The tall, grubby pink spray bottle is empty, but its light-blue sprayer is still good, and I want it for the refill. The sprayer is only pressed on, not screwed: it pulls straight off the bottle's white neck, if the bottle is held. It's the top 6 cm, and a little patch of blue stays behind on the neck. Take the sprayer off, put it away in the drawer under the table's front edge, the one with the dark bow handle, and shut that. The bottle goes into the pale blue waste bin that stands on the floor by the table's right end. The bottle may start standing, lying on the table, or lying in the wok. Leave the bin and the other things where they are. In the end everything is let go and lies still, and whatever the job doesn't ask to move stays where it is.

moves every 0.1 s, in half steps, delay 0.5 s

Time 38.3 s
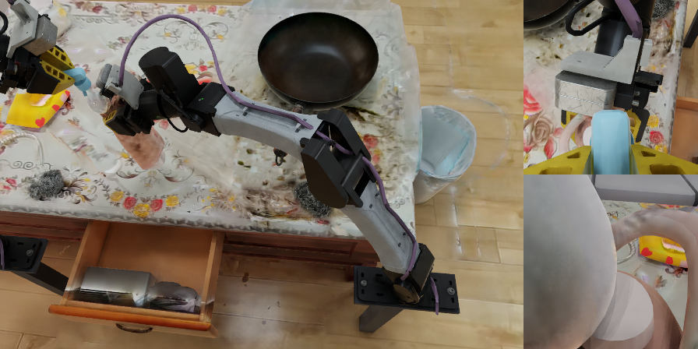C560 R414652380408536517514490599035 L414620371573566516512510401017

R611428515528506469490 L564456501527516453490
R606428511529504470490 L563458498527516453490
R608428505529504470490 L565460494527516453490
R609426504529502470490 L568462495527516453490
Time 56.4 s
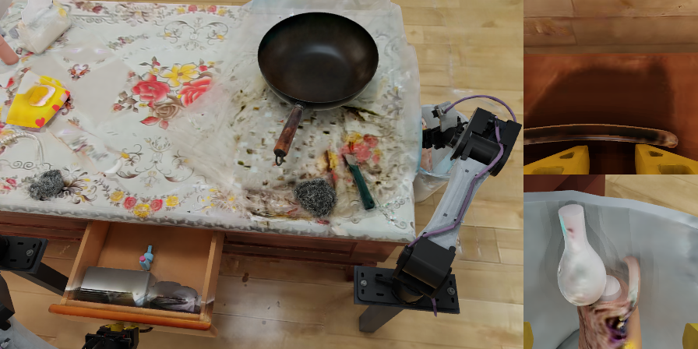C560 R619757442474557578593493536075 L407744290508578562401502510023

R496428475491500505500 L501464618523504505500
R491432471489500506500 L502464624523506505500
R488438470488500507500 L502464624523506505500
R491436471488500507500 L502464624523506505500
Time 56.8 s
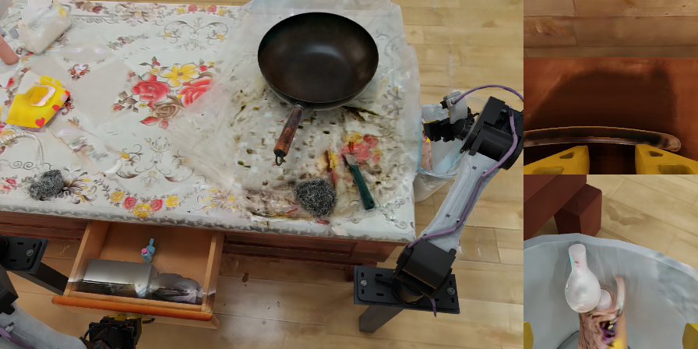C560 R620743441475555579593491536075 L408744298507580559400502509023

R492432473488500507500 L502464624525508504500
R493434470488500507500 L502464620525508504500
R491464471486500508500 L501464615523508505500
R490496474486500508500 L502464613523506505500
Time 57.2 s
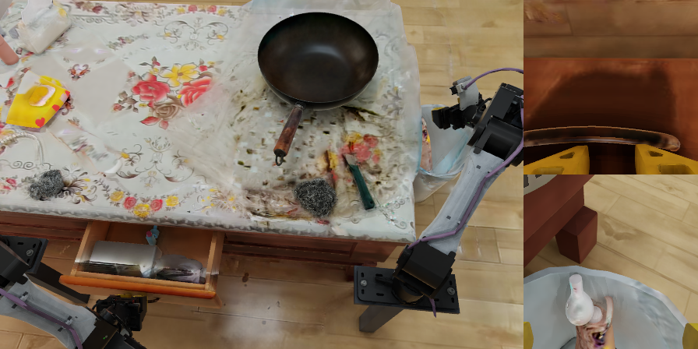C560 R621728440475554580593490536075 L409744311506580559400502508023

R488520474486500508500 L501464611523506504500
R489526476486500508500 L502464608523506504500
R493524479488500507500 L501464593523506504500
R491524480489500506500 L497464579523506504500
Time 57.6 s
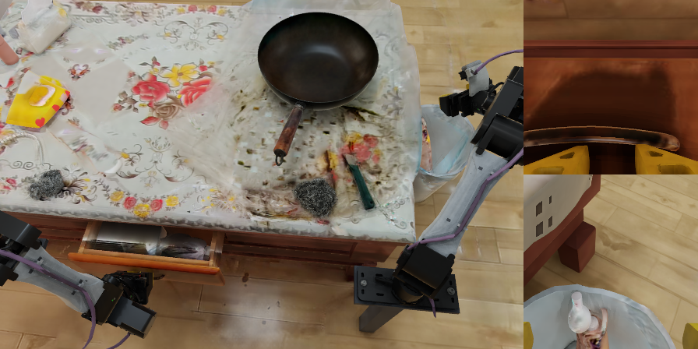C560 R622714440475554581593489536075 L411744325506580559400502508023

R494522481489500506500 L497464565523504504500
R494520481489500506500 L496464559523504504500
R494520481489500506500 L496464559522502502500
R495520482491500505500 L495466562522500502500
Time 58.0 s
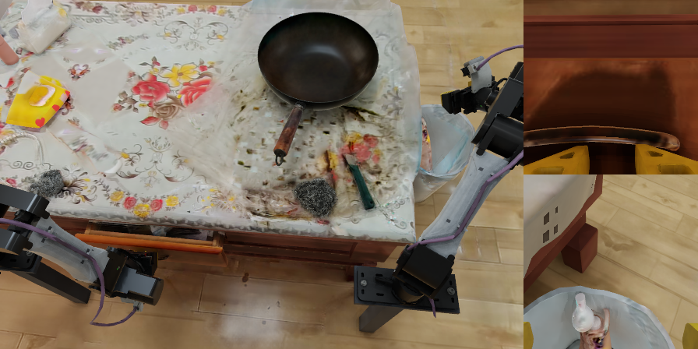C560 R621714439475555580593490536075 L412744337506580559400501509023

R495520482491500505500 L496466564521498500500
R495518482491500505500 L496466564520498503500
R495520482491500505500 L495466553519498501500
R495520482491500505500 L493466542519500501500
